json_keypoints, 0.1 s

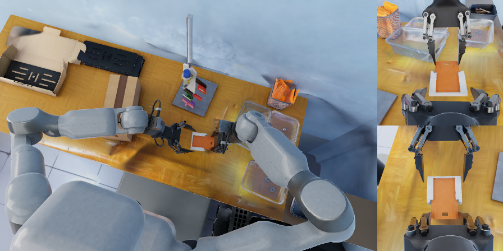R 411 -175 89, -7 33 -94, 98 20 0, 55. L 395 -101 84, 14 -76 -64, -98 -18 0, 88. Camera 123 -169 1282, 26 9 -96, 31 -95 0
{"right": {"points": [419.7, -215.2, 202.3, 374.3, -182.7, 89.6, 448.1, -167.9, 89.3]}, "left": {"points": [378.3, -10.1, 160.3, 341.8, -110.9, 83.8, 448.2, -91.1, 83.5]}}

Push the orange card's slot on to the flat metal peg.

{"right": {"points": [419.6, -214.9, 202.3, 394.6, -178.6, 89.5, 427.8, -171.9, 89.4]}, "left": {"points": [372.7, 10.8, 178.4, 338.8, -89.9, 100.5, 446.1, -70.8, 105.4]}}
